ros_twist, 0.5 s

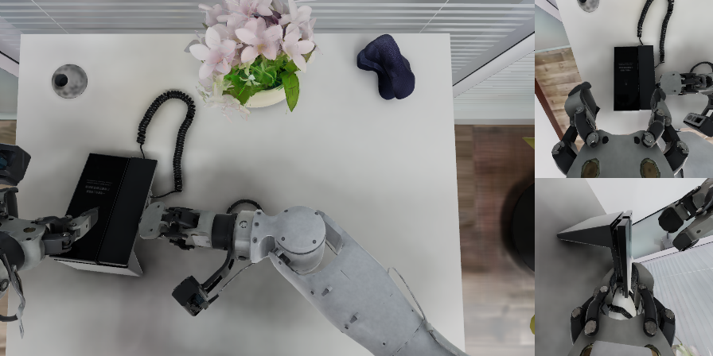R 337 184 71, 6 99 -13, 45 9 89, 25. L 362 284 161, 43 -5 -90, -12 -99 0, 95. Camera 363 4 700, 8 -2 -100, 1 -100 2

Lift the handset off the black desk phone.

right_twist: {linear: {x: 0.002, y: 0.022, z: -0.003}, angular: {x: 0.00, y: 0.00, z: 0.00}}
right_gripper: {position: 0.021}
left_twist: {linear: {x: 0.000, y: 0.000, z: 0.000}, angular: {x: 0.00, y: 0.00, z: 0.00}}
left_gripper: {position: 0.094}
